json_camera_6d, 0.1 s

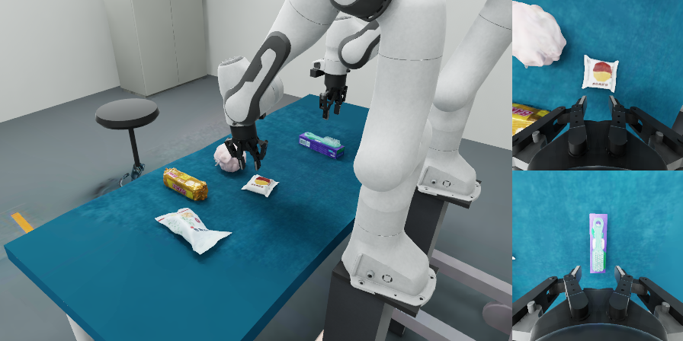R 277 -211 1394, 0 85 52, 71 -37 60, 60. L -20 -20 1181, 14 82 56, 93 9 -36, 39. Camera 712, 0 -85 -52
{"right": {"position": [0.277, -0.211, 1.394], "rotation": [-0.705, -0.370, 0.605, 0.710, -0.369, 0.600], "gripper": 0.060}, "left": {"position": [-0.020, -0.020, 1.181], "rotation": [0.346, -0.567, 0.748, 0.928, 0.088, -0.363], "gripper": 0.039}}

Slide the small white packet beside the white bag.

{"right": {"position": [0.277, -0.211, 1.394], "rotation": [-0.705, -0.370, 0.605, 0.710, -0.369, 0.600], "gripper": 0.060}, "left": {"position": [0.002, -0.035, 1.196], "rotation": [0.434, -0.508, 0.744, 0.899, 0.191, -0.394], "gripper": 0.040}}
